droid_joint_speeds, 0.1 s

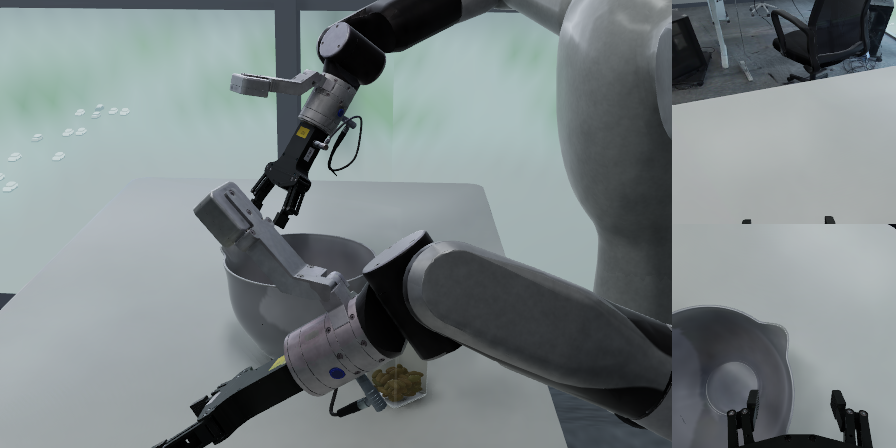R joints -67 114 55 -111 99 37 -8, 469 -198 174, 46 34 -82, 60 -80 0, 68. L joints 5 25 -20 -115 -6 57 -37, 464 348 148, 79 -20 -59, -24 -97 0, 69. Camera 288 1036 568, 7 -95 -32, -100 -7 0

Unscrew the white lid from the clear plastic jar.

[0.34, -0.18, -0.32, 0.01, -0.16, 0.02, 0.18, 0.00, 0.00, 0.00, 0.00, 0.00, 0.00, 0.00, 0.00, 0.00]
